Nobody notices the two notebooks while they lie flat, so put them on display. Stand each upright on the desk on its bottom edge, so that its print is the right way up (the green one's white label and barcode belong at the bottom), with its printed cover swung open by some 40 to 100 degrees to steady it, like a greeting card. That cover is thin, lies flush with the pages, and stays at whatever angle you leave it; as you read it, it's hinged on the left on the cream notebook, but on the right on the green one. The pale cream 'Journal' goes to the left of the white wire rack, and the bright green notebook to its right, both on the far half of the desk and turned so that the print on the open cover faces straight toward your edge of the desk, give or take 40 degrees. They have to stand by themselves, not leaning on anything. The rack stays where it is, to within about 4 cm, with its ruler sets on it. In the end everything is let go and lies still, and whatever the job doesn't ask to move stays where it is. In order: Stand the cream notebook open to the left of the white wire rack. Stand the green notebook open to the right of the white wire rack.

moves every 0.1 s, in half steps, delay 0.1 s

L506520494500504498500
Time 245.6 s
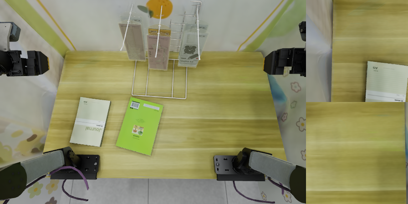C570 R592612315498588547600502499093 L405612316499587550600500501093

L513538487502508494500
L520558478503514492500
L528558478509518489500
L529548484515520489500
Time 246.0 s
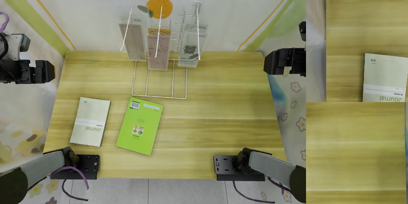C570 R592612315498588547600502499093 L407623311503590544600497499093

L531550490517522489500
L533552492517524487500
L533552492517524487500
L533552492517524487500
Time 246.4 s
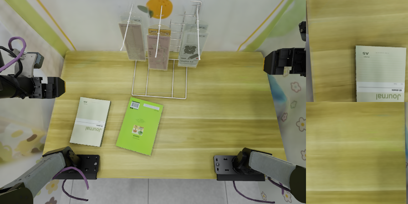C570 R592612315498588547600502499093 L411635306512589544599491491093

L533554492519524487500
L533552492517524487500
L533552492517524487500
L534550494517524487500
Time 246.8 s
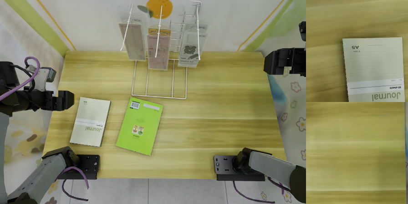C570 R592612315498588547600502499093 L415647302521588544597485483093

L533550492517522487500
L526528498517518489500
L524518502517516489500
L520512505517516491500
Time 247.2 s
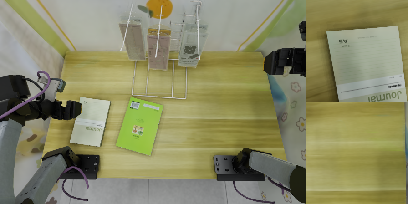C570 R592612315498588547600502499093 L418656299528586544595481477093

L522518500513516491500
L520516499513514491500
L518510501513512491500
L516506501513510491500
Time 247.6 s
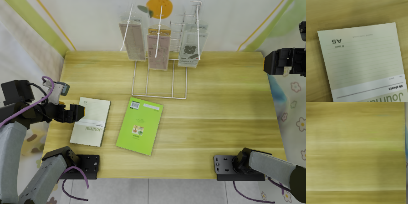C570 R592612315498588547600502499093 L419661298532584543594479473093

L516502501512510493500
L516504501510510493500
L516504501510510493500
L516504501510510493500
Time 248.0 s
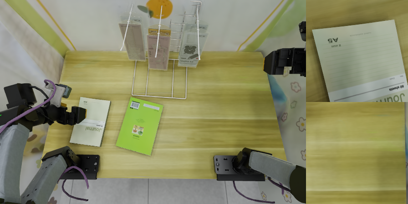C570 R592612315498588547600502499093 L420664297534583544593478470093

L514498501510508493500
L512492503510508493500
L510490505510506493500
L510490503510506493500
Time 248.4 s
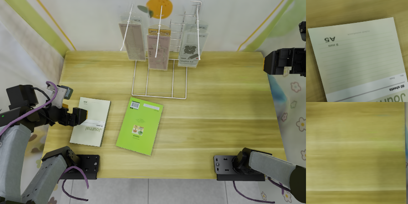C570 R592612315498588547600502499093 L421665297535583544592478469093

L512490503508506495500
L512492503508506495500
L512492501508506495500
L510492501508504495500
L510492501508504493500
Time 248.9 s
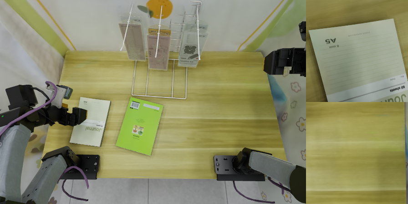C570 R592612315498588547600502499093 L420664297535583544592478469093

L510492501506506494500
L512492501506506494500
L512492501506506494500
L512492501506504494500
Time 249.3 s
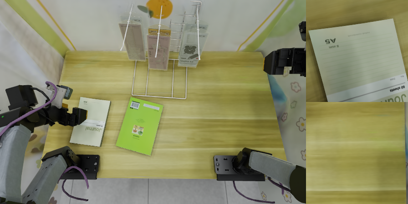C570 R592612315498588547600502499093 L420664297535583544592478469093

L512492501506506494500
L512492501506506494500
L512492501506504494500
L512492501506504494500
L512492501506504494500
L512492501506504494500
L512492501506504494500
L510494501506504496500
L508496501504504496500
L504498502
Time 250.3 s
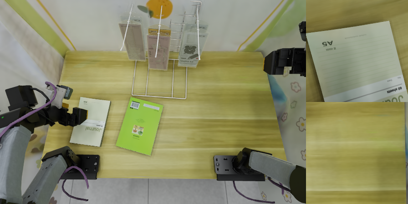C570 R592612315498588547600502499093 L422664297537581546592477467093

hold
hold
hold
hold
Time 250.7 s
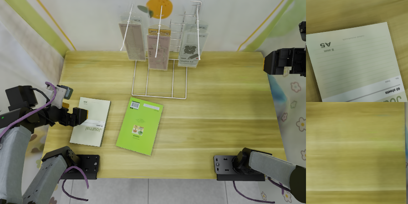C570 R592612315498588547600502499093 L422663297538581546591476467093

L488516479502502504500
L475534458503500508500
L479534457501500508500
L490548471501502508500
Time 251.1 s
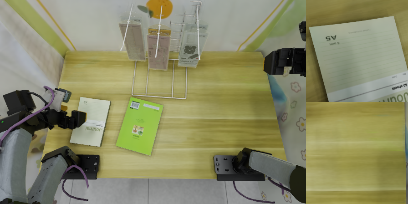C570 R592612315498588547600502499093 L418667294534581549593480469093

L499566486498504506500
L501558490
L494552502502500506500
L487548513507498510500
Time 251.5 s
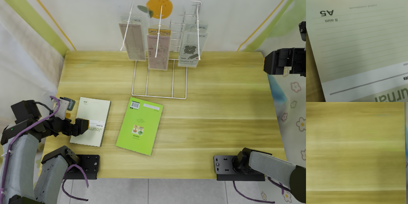C570 R592612315498588547600502499093 L419676291534581547592480468093

L491552509503500508500
L494548506500502504500
L498530506500504500500
L504520504500506496500
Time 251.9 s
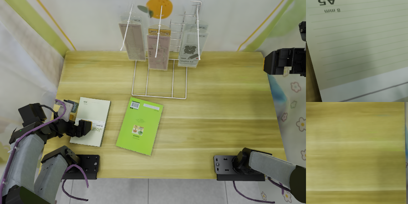C570 R592612315498588547600502499093 L419684291535581547592480467093

L518508501502506494500
L528504498502506494500
L534498496500504496500
L534490496
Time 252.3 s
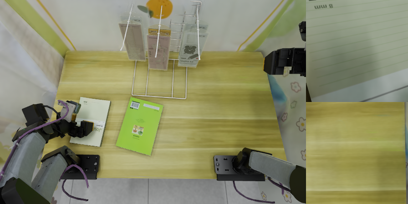C570 R592612315498588547600502499093 L422685291538580546590479463093

L532484494496498496500
L527482490494494494500
L527478486490492495500
L525472482488492495500
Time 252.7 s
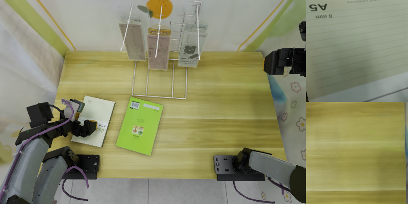C570 R592612315498588547600502499093 L426681293539578549590481460093

L523464482486492497500
L519454485486490497500
L517452485486490499500
L517452485486490499500
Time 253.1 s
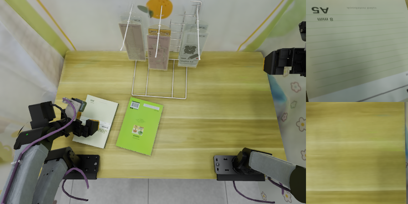C570 R592612315498588547600502499093 L430675292540578548589480460093

L499466492481480491500
L482480499477468484500
L470506506472458480500
L471522512472456476500
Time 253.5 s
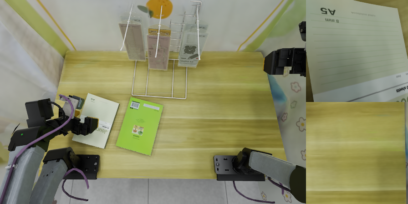C570 R592612315498588547600502499093 L428673292538579547592473471093

L485528515474458474500
L493530521480458473500
L515524517484462477500
L529514514487464481500
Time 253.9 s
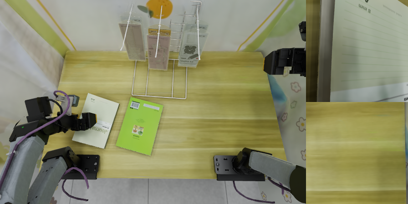C570 R592612315498588547600502499093 L427678293539581544591460493093

L537492511491474489500
L533478508496478494500
L519462517504480502500
L512452525510482505500
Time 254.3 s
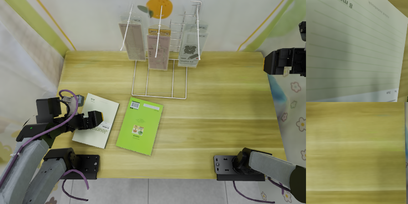C570 R592612315498588547600502499093 L435677293543580543589454497093

L510442531523484510500
L511432539535486515500
L513428543545486517500
L513426547551484516500
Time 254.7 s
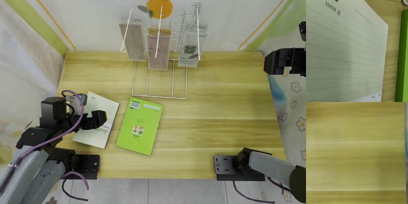C570 R592612315498588547600502499093 L439671294540576551591459490093

L522420553549480514500
L528416556547478513500
L514430551537476507500
L496438550528474502500
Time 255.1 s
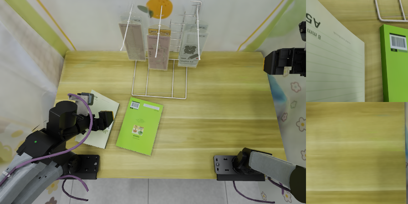C570 R592612315498588547600502499093 L447665296538569562593469479093

L485448543522474498500
L486456535518478497500
L490458531516482497500
L492458529514484497500
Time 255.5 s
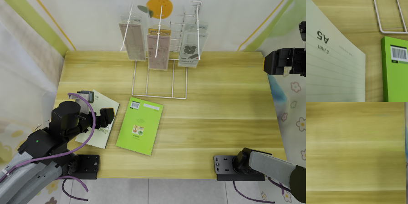C570 R592612315498588547600502499093 L446663298533567566594470483093

L494460529514486495500
L494460527514486495500
L494460527514486495500
L496460524514488495500
L496460524514486495500
L496460524514488495500
L496460524514486495500
L494460527514486497500
L494460525514488497500
L494460527514488495500
L494460525514488495500
L498460524514488495500
L498460524514488495500
L496460524514488495500
L494462525514488495500
L496462524514488495500
L498462524514488497500
L496462524514488497500
L494462525514488495500
L496462524512488495460
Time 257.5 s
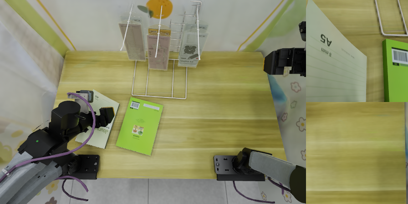C570 R592612315498588547600502499093 L445663299533567567594470484093

L496462524512488495460
L498462524514488495460
L498462524512488495460
L498462524512488497460
